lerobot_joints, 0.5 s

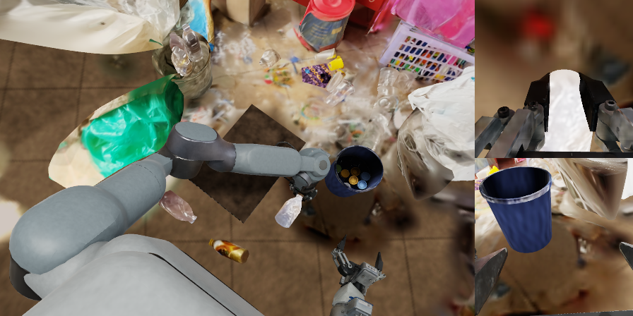R joints -103 65 29 110 21 -2 1, 377 -264 218, 89 13 -44, 14 -99 0, 101. L joints 16 -86 54 -48 -126 38 -51, 429 -57 29, -8 -13 -99, -2 -99 13, 25. Camera 141 6 1193, 23 17 -96, 59 -81 0
{"right_j1.pos": -103.4, "right_j2.pos": 65.1, "right_j3.pos": 29.0, "right_j4.pos": 109.8, "right_j5.pos": 20.8, "right_j6.pos": -2.1, "right_j7.pos": 1.1, "right_grip.pos": 100, "left_j1.pos": 16.2, "left_j2.pos": -86.0, "left_j3.pos": 54.1, "left_j4.pos": -48.1, "left_j5.pos": -126.1, "left_j6.pos": 38.4, "left_j7.pos": -51.3, "left_grip.pos": 24}

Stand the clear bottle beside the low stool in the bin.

{"right_j1.pos": -103.4, "right_j2.pos": 65.1, "right_j3.pos": 29.0, "right_j4.pos": 109.8, "right_j5.pos": 20.8, "right_j6.pos": -2.1, "right_j7.pos": 1.1, "right_grip.pos": 100, "left_j1.pos": 16.7, "left_j2.pos": -83.3, "left_j3.pos": 52.8, "left_j4.pos": -53.0, "left_j5.pos": -127.3, "left_j6.pos": 35.0, "left_j7.pos": -52.8, "left_grip.pos": 0}
